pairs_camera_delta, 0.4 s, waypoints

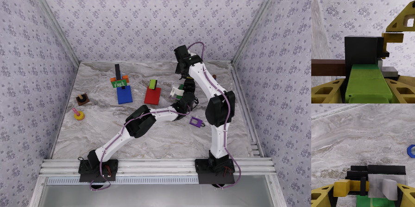R 181 -186 996, 20 -7 98, 95 26 -18, 59. L 197 -137 1009, 14 -88 46, -4 -47 -88, 40. Camera 957, -1 -50 -86

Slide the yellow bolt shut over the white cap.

R: position x=+4 y=-6 z=-6 rotation rx=+1.5 ry=-0.8 rz=+0.6 grip=-12 | L: position x=+0 y=+0 z=+0 grip=-1
